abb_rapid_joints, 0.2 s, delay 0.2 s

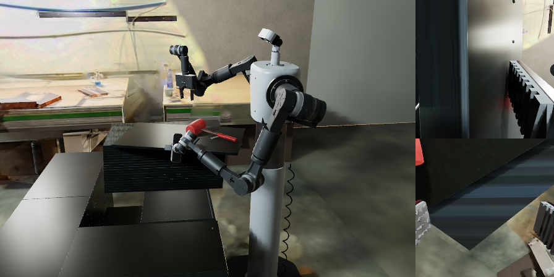R joints -33 54 74 -110 76 147 7, 416 -417 499, -4 1 -100, 67 -74 -3, 80. L joints -108 -95 132 -95 -54 57 -38, 508 -62 310, 9 -93 -35, -10 -35 93, 34. Camera 534 1775 1031, -10 -93 -34, -99 11 0
T_ROB_R: MoveAbsJ [-32.8,53.9,74.2,-109.8,76.0,146.8,6.6], vmax, fine, tool0;
T_ROB_R: g_MoveTo 80.0;
T_ROB_L: MoveAbsJ [-108.1,-95.4,132.0,-95.1,-54.2,57.1,-37.6], vmax, fine, tool0;
T_ROB_L: g_MoveTo 33.7;

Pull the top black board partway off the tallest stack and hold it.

T_ROB_L: MoveAbsJ [-107.3,-92.8,130.2,-97.4,-55.6,57.5,-36.8], vmax, fine, tool0;
T_ROB_L: g_MoveTo 0.0;
